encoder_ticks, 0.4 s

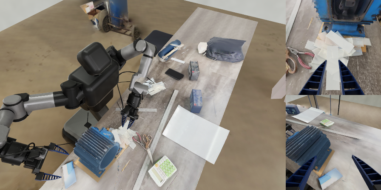R joints 74 -71 -88 -86 32 -81 25, 238 -522 241, 71 38 -59, 48 -88 1, 102. L joints 49 173 57 -123 -41 3 -60, 300 -112 46, 8 -71 -70, -99 -11 0, 32. Camera 704 -545 1104, -33 53 -78, 85 53 0
2890,1244,1052,1068,2416,1123,2334,102,2600,4018,2698,649,1583,2077,1363,32

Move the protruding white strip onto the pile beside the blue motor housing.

2890,1244,1052,1068,2416,1123,2334,102,2609,4050,2700,670,1589,2092,1359,25
